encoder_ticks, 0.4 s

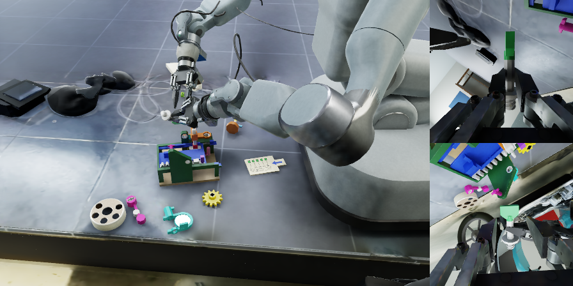R joints -28 43 -31 81 -131 20 44, 464 -58 244, 12 83 -54, -87 36 35, 40. L joints 15 -45 67 -105 79 21 29, 489 10 240, 71 -46 -54, 12 83 -55, 12. Camera 368 863 873, -1 -76 -65, -100 2 0
1733,2535,1700,2966,559,2273,2550,40,2219,1535,2807,854,2947,2284,2383,12

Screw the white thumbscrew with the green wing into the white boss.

1680,2512,1733,2955,661,2267,2568,40,2266,1607,2791,835,2878,2306,2222,0
